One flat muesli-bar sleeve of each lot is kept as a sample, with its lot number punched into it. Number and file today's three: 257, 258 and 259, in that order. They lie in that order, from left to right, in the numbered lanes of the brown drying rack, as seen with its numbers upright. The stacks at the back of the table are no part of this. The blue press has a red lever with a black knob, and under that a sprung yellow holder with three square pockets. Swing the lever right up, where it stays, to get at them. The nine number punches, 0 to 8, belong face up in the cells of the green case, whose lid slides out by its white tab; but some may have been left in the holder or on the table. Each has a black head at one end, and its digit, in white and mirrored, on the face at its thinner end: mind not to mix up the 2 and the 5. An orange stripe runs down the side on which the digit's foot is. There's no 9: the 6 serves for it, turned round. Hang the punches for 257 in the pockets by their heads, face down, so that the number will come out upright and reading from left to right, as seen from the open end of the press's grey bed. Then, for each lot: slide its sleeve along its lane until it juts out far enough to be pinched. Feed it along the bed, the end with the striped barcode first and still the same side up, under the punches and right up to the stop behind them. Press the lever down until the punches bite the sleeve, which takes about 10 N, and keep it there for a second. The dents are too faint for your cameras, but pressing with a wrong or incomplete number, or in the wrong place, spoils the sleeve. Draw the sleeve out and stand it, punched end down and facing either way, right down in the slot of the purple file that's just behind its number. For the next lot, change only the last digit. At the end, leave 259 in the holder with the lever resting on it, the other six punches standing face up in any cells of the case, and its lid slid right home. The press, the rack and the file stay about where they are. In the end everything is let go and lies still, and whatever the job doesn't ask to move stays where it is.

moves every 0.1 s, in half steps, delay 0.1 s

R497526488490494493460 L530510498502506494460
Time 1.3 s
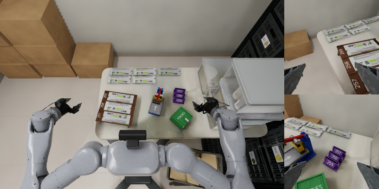C561 R590730365471556577593498536082e600696238 L390733363531559575592501462083e380707238

R493552474477488487460 L558520495503510488460
R488582461465480480460 L592532491505514480460
R488598455457476474477 L612538490507518474460
R485606451453474474490 L622540490507520474463
R481606451453474474500 L622538490507518478478
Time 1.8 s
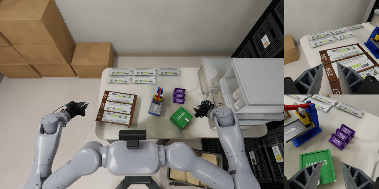C561 R588747356472579555586495551028e603691243 L409739361547549573587489451013e381710237

R481606451455474474500 L624534491507516482500
R479604453457472476500 L624534491505514482500
R482586471469482486500 L626530493505514486500
R483568487484490493500 L628528493505514488500
R492544498494496496500 L630526493506514492500
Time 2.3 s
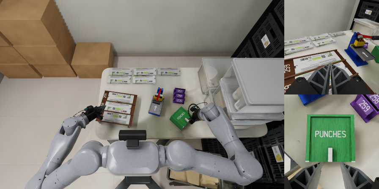C561 R584771346482596521574499567027e607687258 L440747360562536569578481440000e380713241

R494530500 L628526495506512494500
R498514502 L630522495506512496500
R498506498 L630522493504512498500
L630520493504512500500
L630516497504512502500
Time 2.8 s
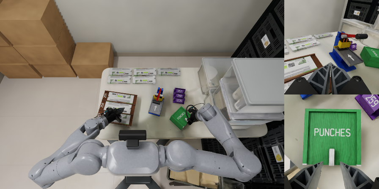C561 R584776346483597519573500568027e608688262 L471755359569532565572482433000e378721257

L630512501504510502500
L628512501504510502500
L630514499502510506500
L628516499500510508500
L630514497500510508500
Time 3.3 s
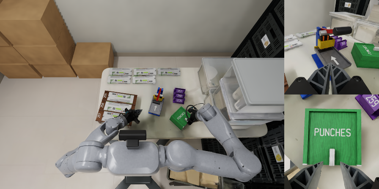C561 R583776346483597519573500568027e608688262 L505762359572536559566488426000e399745271

L628518497501510510500
L630520493499512514500
L628522491497514516500
L628520491497516518500
L628522493497514520500
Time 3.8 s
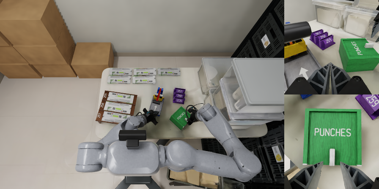C561 R583776346483597519573500568027e608687262 L533768357572547552560495421000e421756284

Re500490506 L616526498497512516500
Re500490506 L606530500497510512500
L569532510498506508500
L543526514e526488533
R500498504 L519524515e507490526
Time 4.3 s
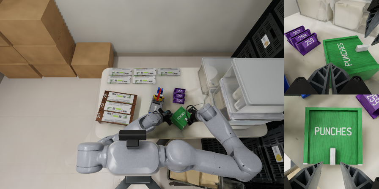C561 R584776346483597519573500568027e608686262 L556776357570556544554499416000e443756295

L513516509
L508508504
L504502502
hold
hold
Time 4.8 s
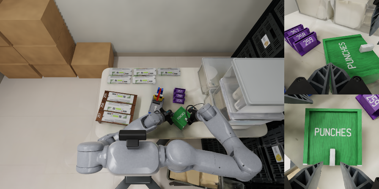C561 R583776346483597519573500568027e608686262 L559779359569556545554500416000e444755298

R496512504 L500514502
R492526508 L500528504500498500500
R492530504 L498530502
R494524502 L498524498
R496520502 L500518498
R496518502 L498518498
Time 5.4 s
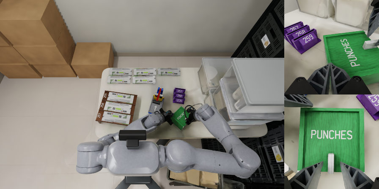C561 R582781348483596520573499568027e609687265 L559783360569556545555500416000e444755298

R498512498 L498518498
R498506498 L496520496
L496520496
L494520494
L494520494
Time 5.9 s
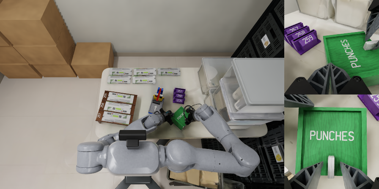C561 R582782348483596520573499568027e609688267 L559783361570554546555500416000e444755298

L494520494
L494520494
L494520494
L494520494
L494520494
R500500498500502500481 L494520494
R502500498500502500481 L494520494
R500500498500500500490 L494520494
L494520494
